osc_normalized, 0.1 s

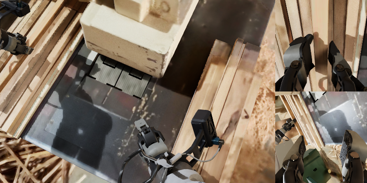R 303 99 221, 48 52 -70, -41 -57 -71, 59. L 416 547 86, 35 -2 -94, -5 -100 1, 22. Camera 207 72 764, 31 14 -94, 41 -91 0

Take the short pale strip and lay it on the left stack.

[0.000, 0.000, 0.000, 0.000, 0.000, 0.000, 0.00, 0.037, -0.002, -0.025, -0.003, -0.001, 0.005, 1.00]
